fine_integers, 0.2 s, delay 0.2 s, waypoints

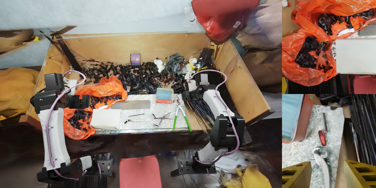R 392 -278 116, 37 17 -91, 19 -98 -11, 34. L 269 338 310, 46 1 -89, -1 -100 -2, 94. Camera -88 29 972, 51 -1 -86, -2 -100 0
39241,-27794,11609,-29266,-2457,-5921,3444,26933,33764,30961,-30347,212,-7410,9440

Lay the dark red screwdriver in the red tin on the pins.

40219,-26600,9544,-29023,-2747,-5730,3388,26933,33764,30961,-30347,213,-7410,9440
